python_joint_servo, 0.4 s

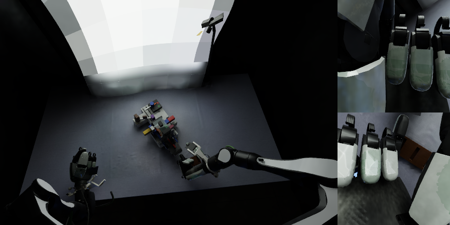R joints -42 -54 48 -126 33 -78, 357 -90 88, 69 -8 -72, 57 -56 61, 48, tips 50 112 67, 57 42 74, 21 75 0, 32 74 -16, 44 72 -32. L joints 90 -68 61 -56 -95 -74, 374 332 194, 53 2 85, 80 29 -51, 10, tips 37 -90 65, 38 -58 71, 15 -76 5, 31 -74 -7, 46 -73 -20. Camera 135 9 953, 45 -5 -89, -11 -99 0
right.servo_j([-0.726, -0.950, 0.840, -2.204, 0.584, -1.364])
right.gripper.move(0.048)
right.move_thumb(0.050, 0.112, 0.067)
right.move_index(0.057, 0.042, 0.074)
right.move_middle(0.021, 0.075, 0.000)
right.move_ring(0.032, 0.074, -0.016)
right.move_little(0.044, 0.072, -0.032)
left.servo_j([1.576, -1.190, 1.062, -0.973, -1.663, -1.286])
left.gripper.move(0.010)
left.move_thumb(0.037, -0.090, 0.065)
left.move_index(0.038, -0.058, 0.071)
left.move_middle(0.015, -0.076, 0.005)
left.move_ring(0.031, -0.074, -0.007)
left.move_little(0.046, -0.073, -0.020)

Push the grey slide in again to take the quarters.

right.servo_j([-0.712, -0.961, 0.852, -2.218, 0.594, -1.340])
right.gripper.move(0.055)
right.move_index(0.057, 0.043, 0.074)
left.servo_j([1.573, -1.198, 1.073, -0.972, -1.668, -1.292])
left.gripper.move(0.016)
left.move_thumb(0.037, -0.089, 0.065)
left.move_index(0.038, -0.059, 0.071)
left.move_middle(0.016, -0.076, 0.005)
